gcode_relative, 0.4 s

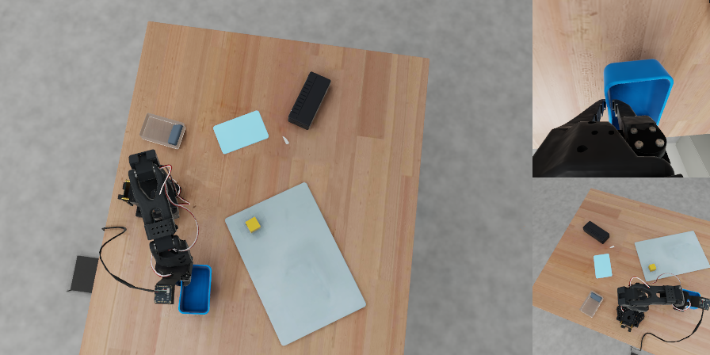R 79 -169 62, 17 -38 -91, 99 10 14, 6. Camera 245 -215 1292, -3 22 -97, 99 13 0

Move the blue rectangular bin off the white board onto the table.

G91 G1 X-22.6 Y-10.5 Z-8.7 A-1.2 B0.2 C-6.6 S0.0
